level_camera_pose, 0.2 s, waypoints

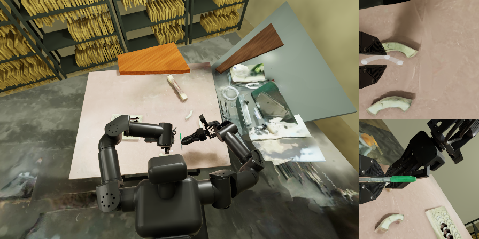R 12 1187 508, -91 29 -29, -9 55 83, 7. L -94 1242 470, 0 100 0, 7 0 100, 16. Camera 1300, -1 87 50, 100 1 0
R503797377409529471491555583007 L476811367500600500507500600016

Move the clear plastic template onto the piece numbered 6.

R503797377409529471491555583000 L476810361501600500513500599002
